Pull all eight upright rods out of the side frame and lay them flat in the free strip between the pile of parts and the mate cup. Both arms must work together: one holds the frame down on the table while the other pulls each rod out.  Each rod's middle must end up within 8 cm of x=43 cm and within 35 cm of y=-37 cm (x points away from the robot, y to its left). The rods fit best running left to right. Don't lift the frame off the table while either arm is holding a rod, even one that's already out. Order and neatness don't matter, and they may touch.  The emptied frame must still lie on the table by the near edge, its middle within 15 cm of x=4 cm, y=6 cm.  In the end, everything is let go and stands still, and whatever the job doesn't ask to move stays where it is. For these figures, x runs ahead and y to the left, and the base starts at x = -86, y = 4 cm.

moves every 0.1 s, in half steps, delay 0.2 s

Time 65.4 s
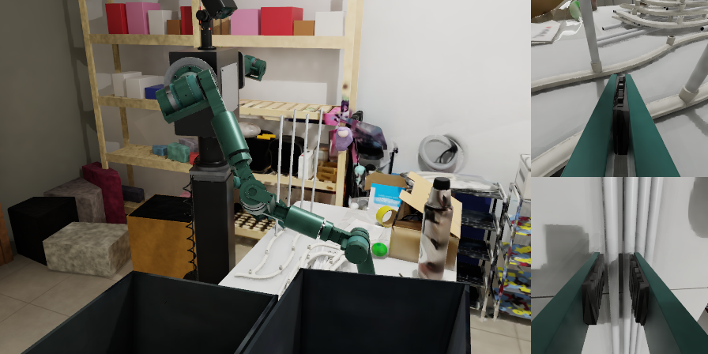C520 R579698481526596494593474474020e494602492 L522696642561535429424500435000e442618732 E485558

R472384530531496497500 L493510503
R461392561536496497506 L495512504
R458410593538494496500 L495510504
R457434615540492497506 L494510505
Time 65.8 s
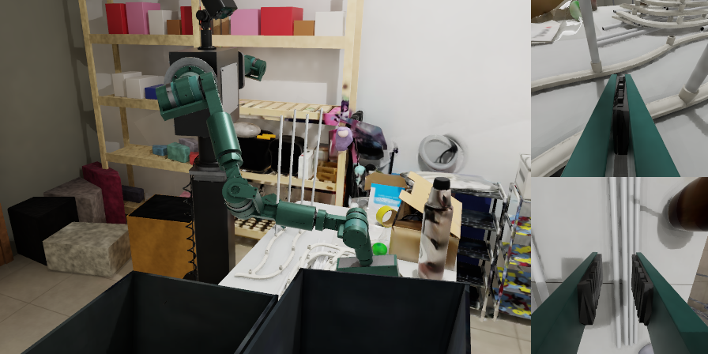C520 R575678486528595512593477471025e486600482 L522696642561535429424500434000e442618732 E485558

R458452626539494498500 L494512505
R459458630538494496505 L495512502
R459460634538494496500 L495510502
R459462634538494496500 L494510505
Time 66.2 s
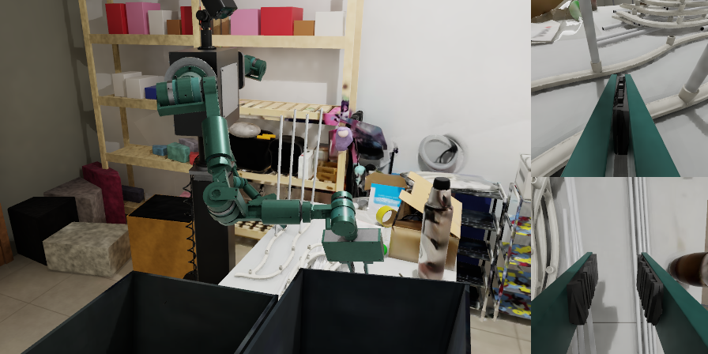C520 R567664511529587540594483470032e476603479 L522696642561535429424500435000e442618732 E485558

R458464637540494496500 L494510505
R458468637540494497505 L495510502
R458470637538494496505 L495512502
R461472638538494496500 L494512505
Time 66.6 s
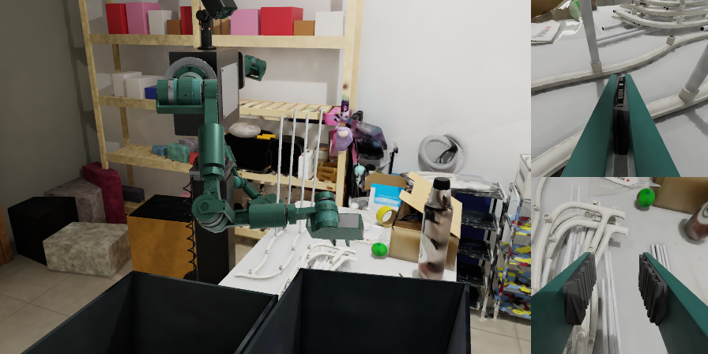C520 R558655540529571564595489470036e469611486 L522696642561536429424500435000e442618732 E485558

R459474639540494497500 L494510505
R459478639540496496500 L495510502
R459482639538496496500 L495512502
R458486641539494498500 L494512505
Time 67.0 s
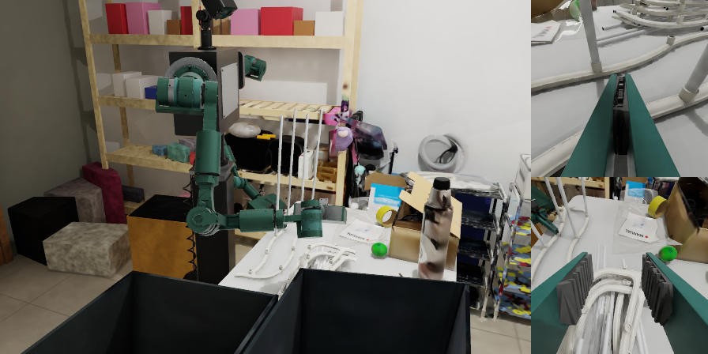C520 R550649569528549582596494471039e461621500 L522696642561535429424500435000e442618732 E485558

R460486641539494498500 L494510505
R461486638538496496500 L495510504
R462486635536496497500 L495510502
R474490628530496500500 L495510502
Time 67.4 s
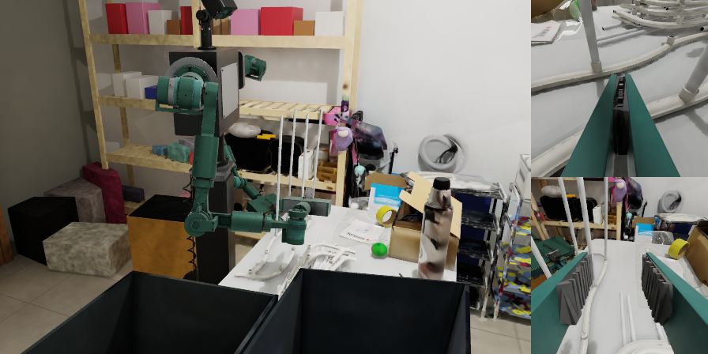C520 R542646598525524594597499474039e454627520 L522696642561535429424500435000e442618732 E485558

R487490618525496498500 L494510505
R500490603517498499500 L494512505
R508492593513498501500 L495512502
R513496573508498499500 L495510502
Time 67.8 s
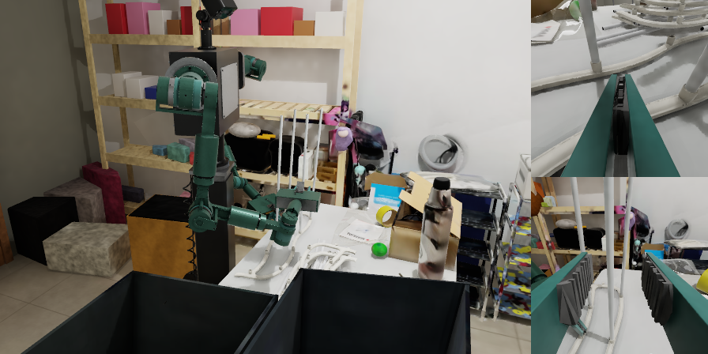C520 R537644624523504597597502477039e453629539 L522696642561536429424500435000e442618732 E485558

R513496558506500499500 L495510504
R507498530 L494510505
R501498508 L493510503
L495512502
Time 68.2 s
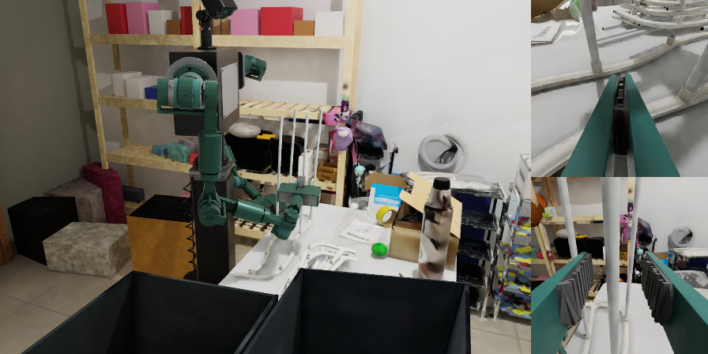C520 R539643638522498598597503478039e457627549 L522696642561535429424500435000e442618732 E485558

L495512504
L494510505
L493510503
L495510502
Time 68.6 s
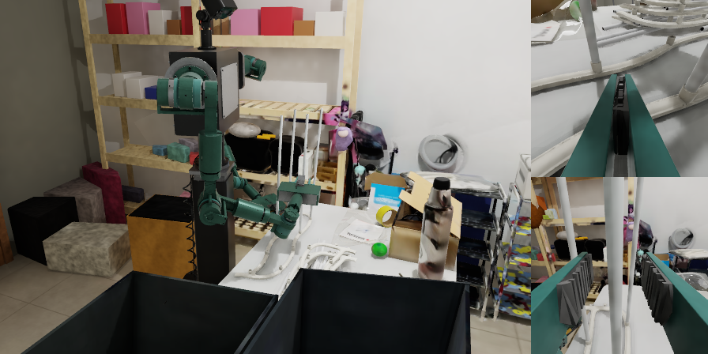C520 R539643639522497598598504478039e457627550 L522696642561535429424500435000e442618732 E485558

L495510504
R498502501500500500482 L494512505
R498502501500500500482 L493512503
R498500501500500500468 L495510502
R500500500500500500476 L495510504
R500500500500500500485 L494512505
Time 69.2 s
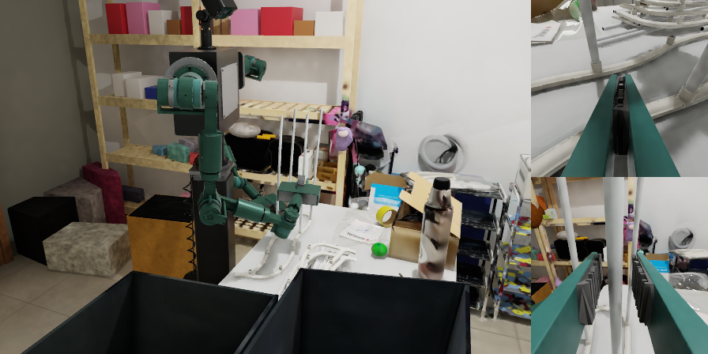C520 R539643639522497598598504478020e457627550 L522696642561535429424500435000e442618732 E485558

R500502500500500500491 L493512503
R500502500498500501491 L495510502
R500500500498500501491 L495510504
R500488500 L494512505
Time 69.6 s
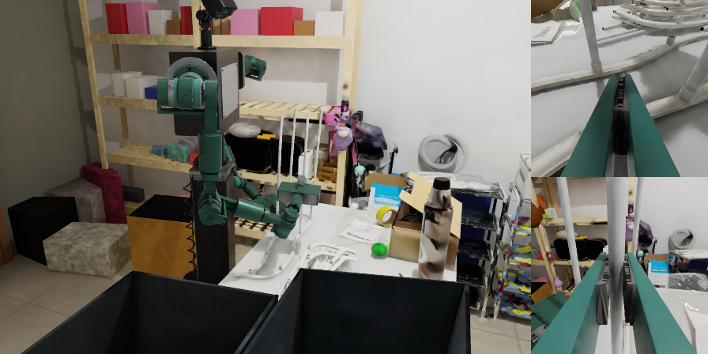C520 R539643639522497598598503478010e457627550 L522696642561535429424500435000e442618732 E485558

R500476500 L494510505
R502464499 L495510502
R501454497 L495512502
R502430499 L495510504
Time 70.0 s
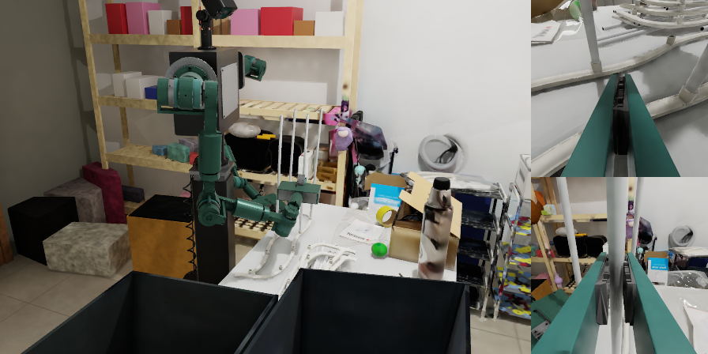C520 R539641638522500598597503478010e456627549 L522696642561535429424500435000e442618732 E485558

R501420497 L495510504
R501434497 L495510502
R499454498 L493510503
R500478500 L494512505
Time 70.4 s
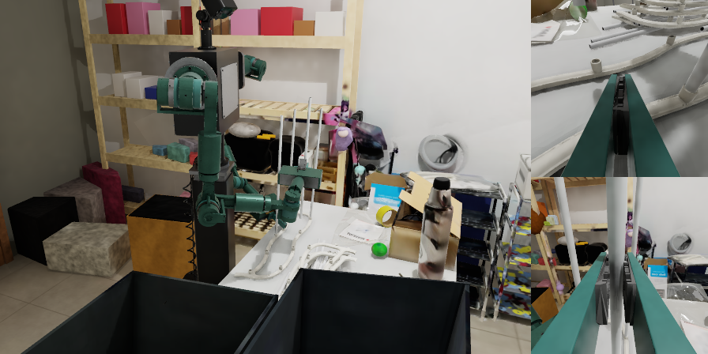C520 R539625639522498597597504478010e456627548 L522696642561536429424500435000e442618732 E485558

R500494500e504502489 L495512504
Re504502489 L495510502
L495510504
L495510504
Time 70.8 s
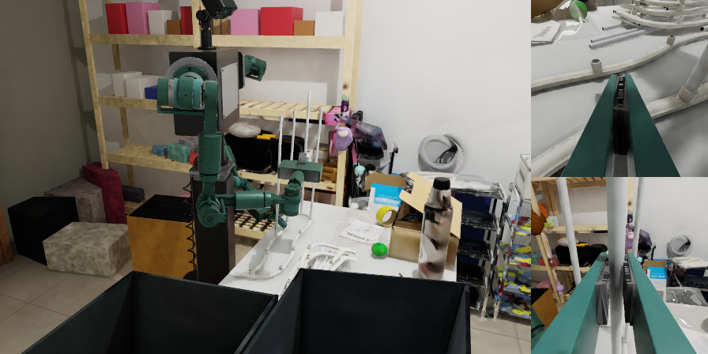C520 R539621638522498598597503478010e456628547 L522696643561535429424500435000e442618732 E485558

L493510503
L493512503
L495512504
R509498476498500501491 L495510504
R520498452496500500491 L495510502
R535496412489502500491 L493510503
R544492382486502502491 L494510505
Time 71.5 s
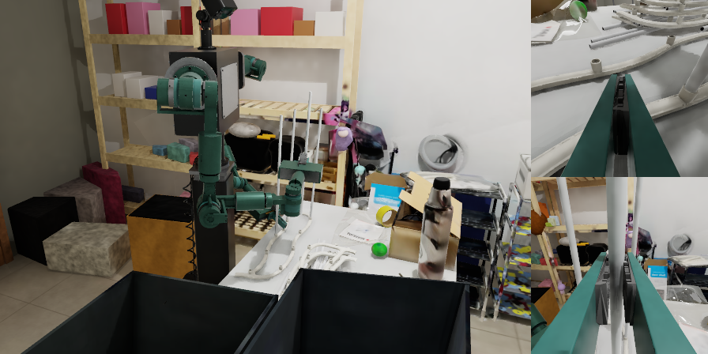C520 R540621635522499598598504478010e458628543 L522696643561535429424500434000e442618732 E485558

R551496368478502501491 L495512504
R552500365476502500491 L495512504
R549508364470504502491 L495510504
R547518365467506504491 L495510502
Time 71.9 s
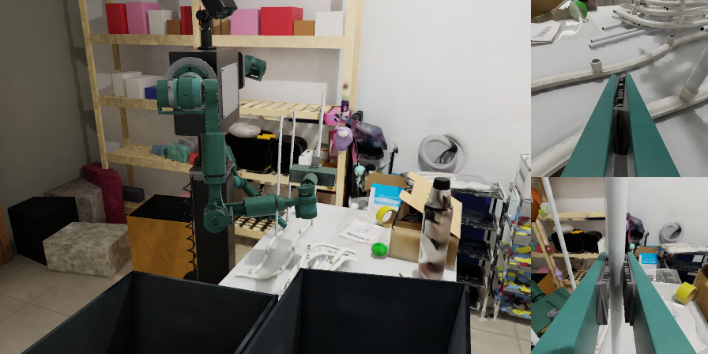C520 R548620615523510597597503477010e465627529 L522696643561536429424500435000e442618732 E485558

R545528366460506503491 L493510503
R543536365454506505491 L494510505
R541544366451506504491 L495512504
R539550367451506504491 L495512502
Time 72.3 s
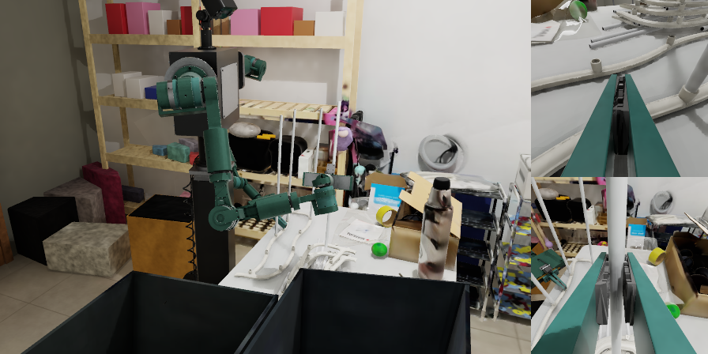C520 R558623586525533591596499473010e474620507 L522696643561535429424500435000e442618732 E485558

R536556368452506506491 L494510505
R532562370452506506491 L495510504
R529568373454506505491 L495510502
R526572377454506505491 L493510503
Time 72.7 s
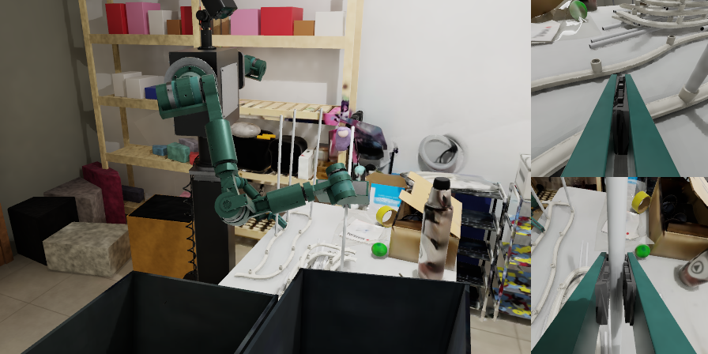C520 R566634559527563573595493470010e482609491 L522696643561535429424500435000e442618732 E485558

R523578378456506504491 L494512505
R521582381456506504491 L495512504
R517588385459506505491 L495510502
R517590390460504504491 L493510503
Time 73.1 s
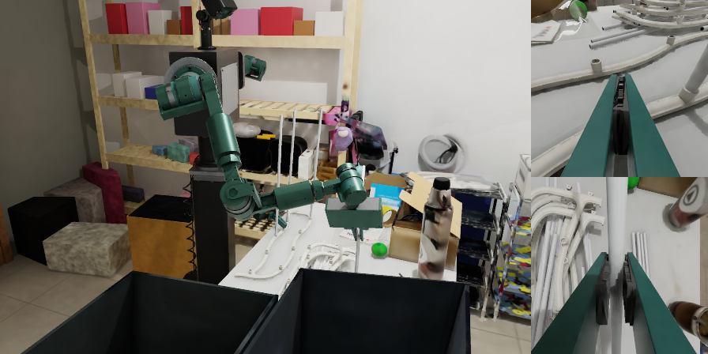C520 R572650532527585546594486470010e486602484 L522696643561535429424500435000e442618732 E485558

R514594393460504504491 L495510502
R513596396460506504491 L495510504
R514596413468504506491 L494512505
R515592430475502502491 L495512504
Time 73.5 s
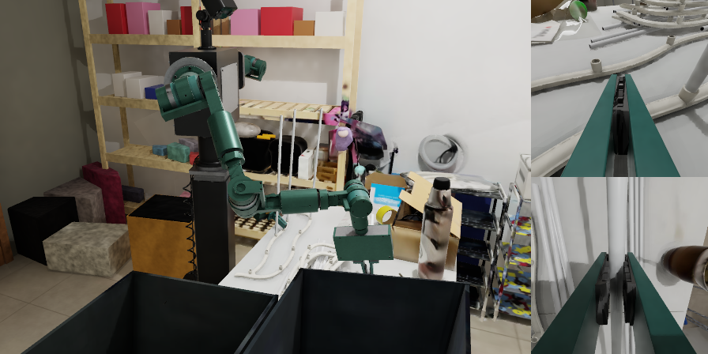C520 R576672505525596513594480471010e489600484 L522696643561536429424500435000e442618732 E485558

R514584459483502501491 L495510502
R512580477490502502491 L493510503
R514564492 L495510504
R512552497497502499491 L495510504
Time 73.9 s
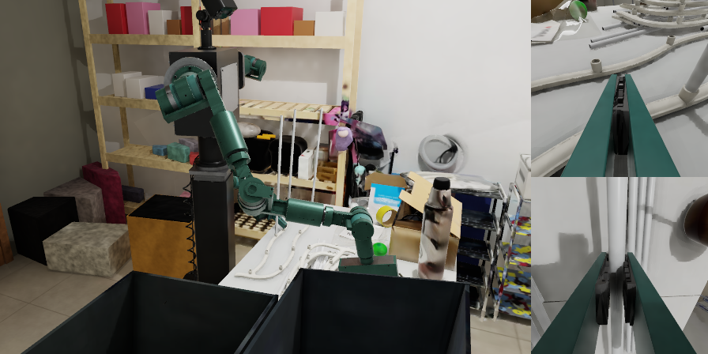C520 R578691491522597496594477473010e493602491 L522696643561535429424500435000e442618732 E485558

R506528499497500499514 L493512503
R501508502500500500511 L495512502
R498500501500500500506 L495510504
L495510504
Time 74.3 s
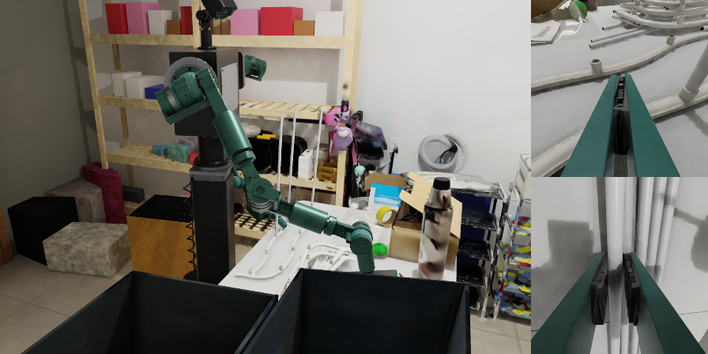C520 R580700491522597494594477473017e497602497 L522696643561535429424500435000e442618732 E485558

L495510502
L493510503
L493510503
L495512504
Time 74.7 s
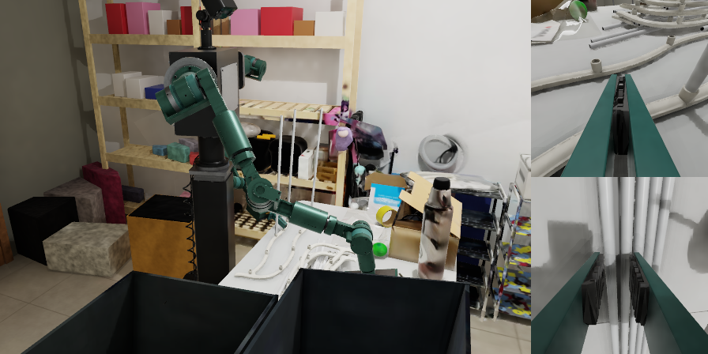C520 R580699491523597494594477474020e497602497 L522696643561536429424500435000e442618732 E485558

L495512504
L493512503
L495510502
L495510502
L493510503
L495510504
R496476500504500500500 L495510504
R491452504511500500500 L493510503
R479414512521498497504 L493510503
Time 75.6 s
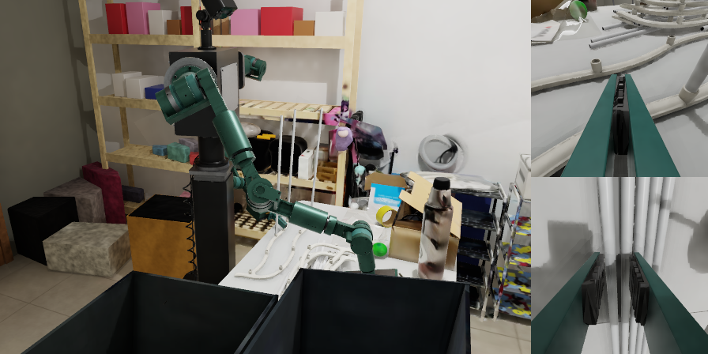C520 R580698492522597495594477474020e496602496 L522696642561536429424500435000e442618732 E485558

R467388524529496496500 L495512504
R452394550534496494506 L495512504
R443410578537496495500 L493512503
R434436597538496496505 L493510503
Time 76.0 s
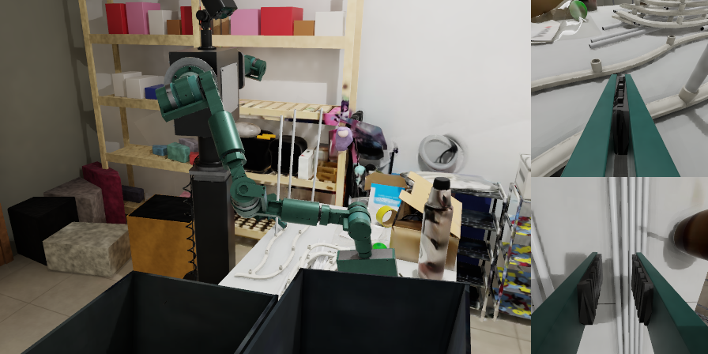C520 R576679497525596513593479471025e488601485 L522696643561536429424500435000e442618732 E485558

R431454611538496496500 L495510504
R430462614538496496505 L495512504
R433464615537496495500 L493512503
R431466616537498495505 L493510503
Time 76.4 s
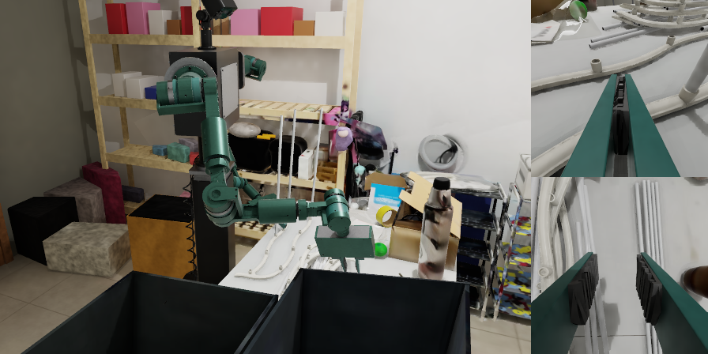C520 R563665518528587540594484469032e473603478 L522696643561535429424500434000e442618732 E485558

R430468619540498496500 L495510504
R431470620540496496500 L495510504
R432474622537496495500 L495510502
R432478622537496495500 L495512504
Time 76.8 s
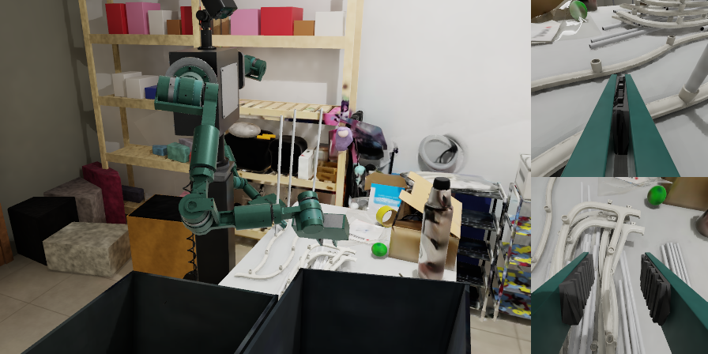C520 R549658543530572563594490467037e458610482 L522696643561535429424500434000e442618732 E485558

R431480620540496496500 L494510505
R430482623540498496500e424542584 L493510503
R430486623538498496500e423538593 L495510502
R430488623538498496500 L495510504
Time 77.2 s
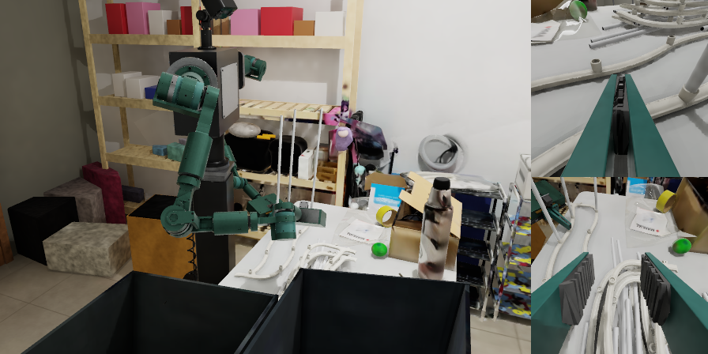C520 R535653569531550581594494467037e444619494 L522696643561536429424500435000e442618732 E485558

R433490624538498496500 L494512505
R434492623538498496500 L494512505
R438490622537498495500 L495510504
R457490615530498498500 L495510502
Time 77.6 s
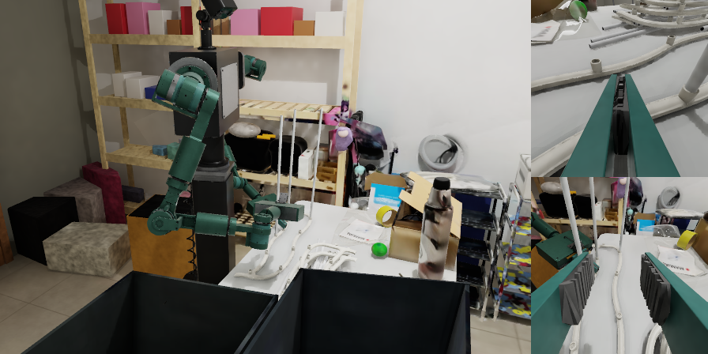C520 R522650592530528591595498469037e430624512 L522696643561536429424500435000e442618732 E485558

R474492610524498500500 L493510503
R495494596518498496500 L495510504
R509496588513498499500 L495512504
R516496570508500499500 L493510503
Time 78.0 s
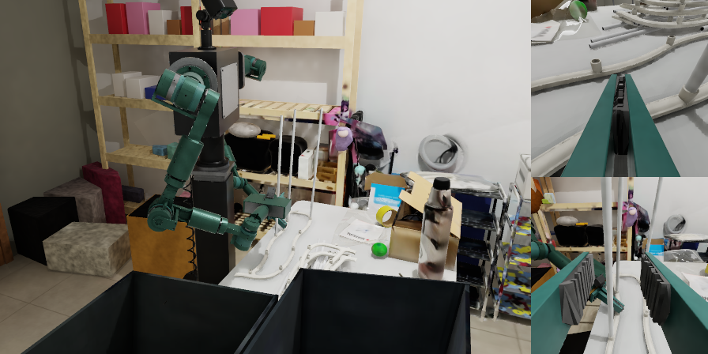C520 R512649616529507595596503471037e424626531 L522696643561535429424500435000e442618732 E485558

R514496555 L495510502
R509498529 L495512504
R503498507 L494510505
R500500500 L493510503
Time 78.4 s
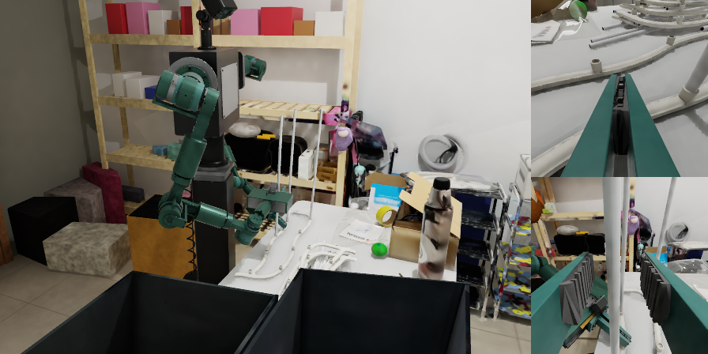C520 R514648631529500596596504471037e428626543 L522696643561535429424500435000e442618732 E485558

L495510502
L495510504
L494510505
L493510503
L495512502
R498502501502500499484 L495512504
R496500502502500499484 L495510504
R498500501501500502470 L493510503
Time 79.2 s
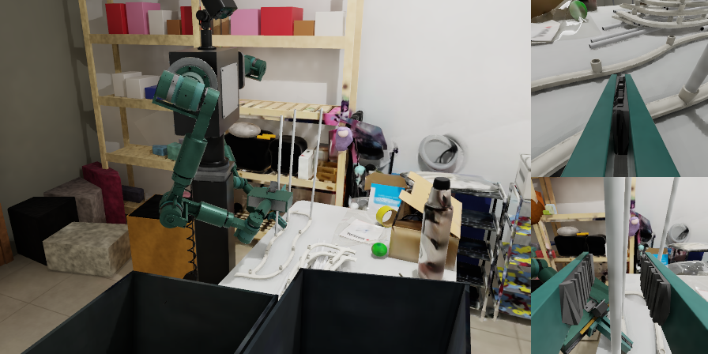C520 R514647633529499596596504471034e429626544 L522696643561535429424500434000e442618732 E485558

R500500500500500500476 L494510505
R500500500500500500485 L495510504
R500502500500500500491 L495512502
R500502500500500500491 L494512505
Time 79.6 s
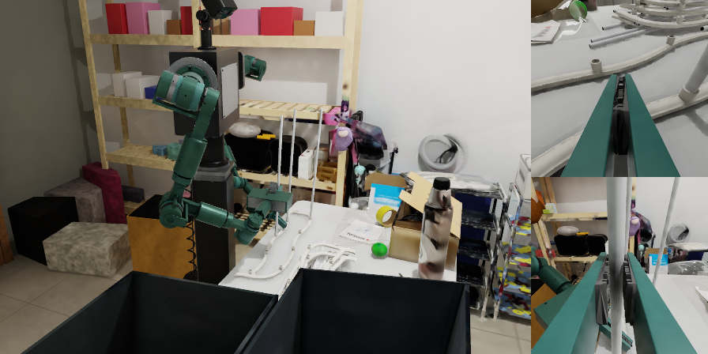C520 R514648633529499596596503471010e429626544 L522696642561536429424500435000e442618732 E485558

R500500500501500502491 L495510504
R500488500 L495510502
R502476499 L493512503
R502462499 L495510504
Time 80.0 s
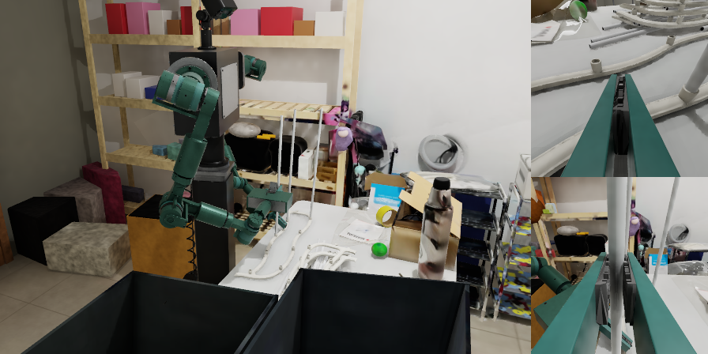C520 R514648633529499596596503471010e428626544 L522696643561535429424500435000e442618732 E485558

R500452500 L495510504
R500436500 L493510503
R502422499 L495510502
R502434499 L495510504
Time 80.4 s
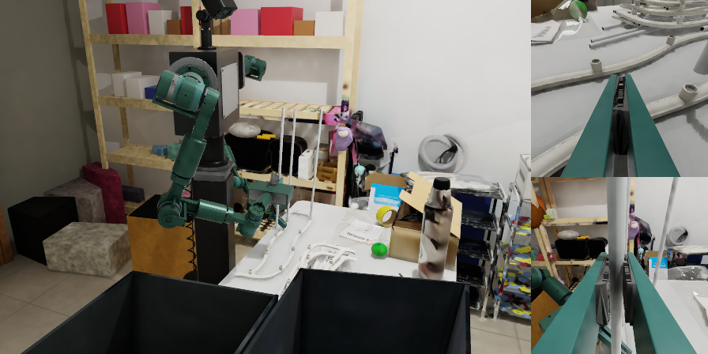C520 R515638633529499596596504471010e427626543 L522696642561536429424500435000e442618732 E485558

R499454498 L494510505
R499478498 L494512505
R500494500 L495512502
L495510504
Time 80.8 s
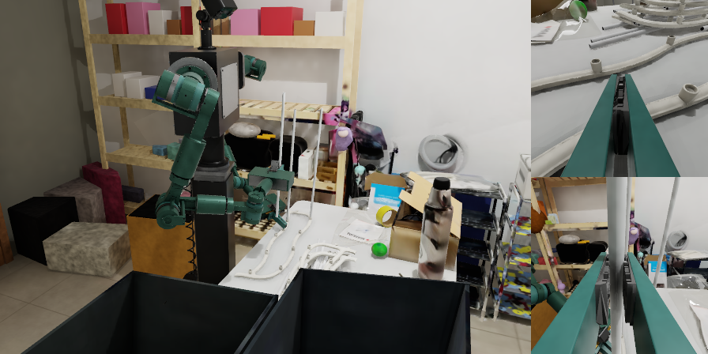C520 R515626633529499596596504471010e426626541 L522696642561536429424500435000e442618732 E485558

L495510504
L493510503
L493510503
L495512504
L495512504
R514500476496500500491 L493510503
R525498454 L493510503
R546494416491500500491 L495510502
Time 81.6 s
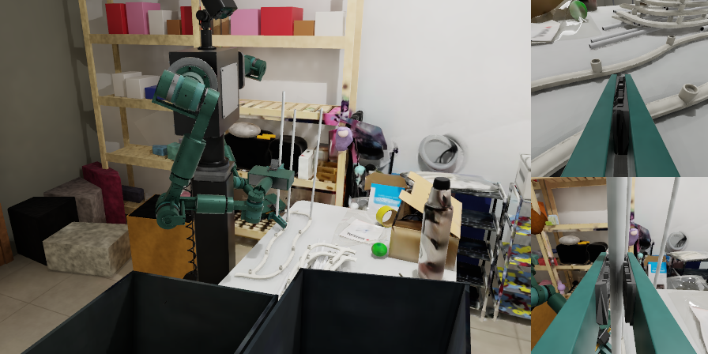C520 R515626633529499596596504471010e426626541 L522696643561535429424500435000e442618732 E485558

R558490389487500501491 L495510504
R566494377483502501491 L494510505
R565498375479502503491 L495512502
R566506372473502503491 L495512504
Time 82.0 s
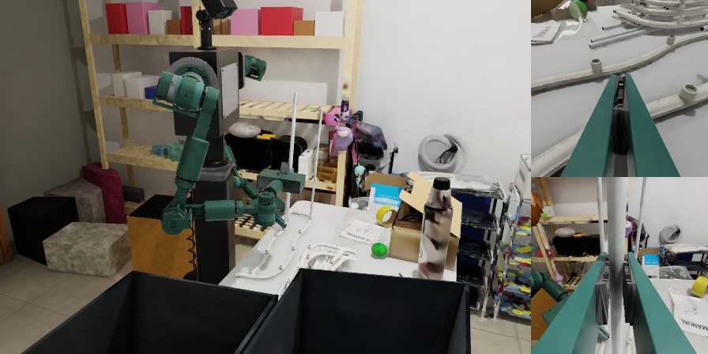C520 R525625613529507595595504470010e436627526 L522696642561536429424500435000e442618732 E485558

R565512370469502503491 L494510505
R563520371460502504491 L495510502
R561528370457502506491 L495510502
R559538371452504506491 L495510504
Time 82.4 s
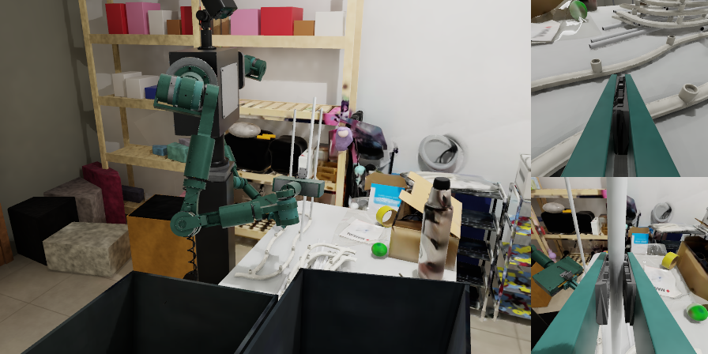C520 R538626587530527592595500469010e450623504 L522696643561535429424500435000e442618732 E485558

R557542372450504507491 L494510505
R552548372452502506491 L493510503
R552552372452504506491 L495512504
R548560376453504508491 L495512504
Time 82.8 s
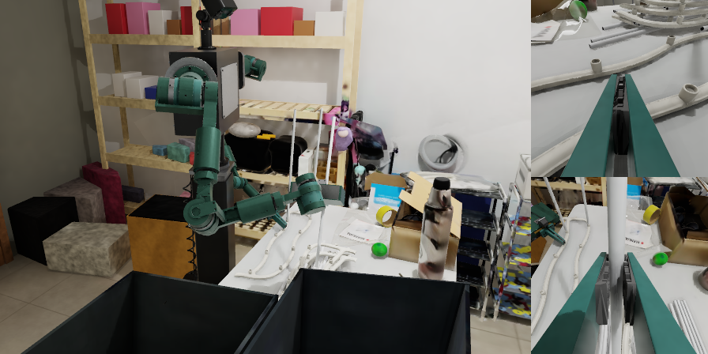C520 R549634563530554579594495468010e463614487 L522696643561536429424500435000e442618732 E485558

R547564379453504508491 L495510502
R543570380455502507491 L493510503
R542574383455502507491 L494510505
R537580387457504506491 L495510504
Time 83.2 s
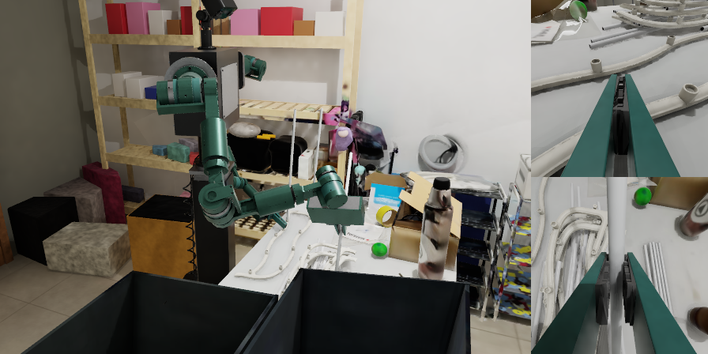C520 R560649533527582551594489468010e475602478 L522696643561535429424500435000e442618732 E485558

R536582390459504505491 L495510502
R533588393459504507491 L495512502
R532590396461502506491 L495512504
R530590414468502506491 L494510505
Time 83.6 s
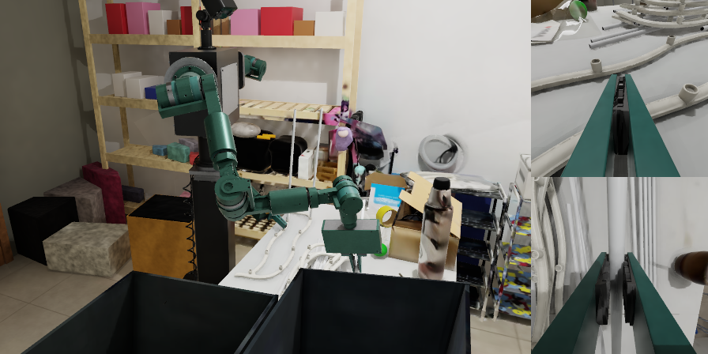C520 R568666508523595521594484470010e483599479 L522696643561536429424500435000e442618732 E485558

R526588431474502505491 L493510503
R523582457482502504491 L495510502
R520578476489502500491 L495512504
R514564492496500500491 L494512505
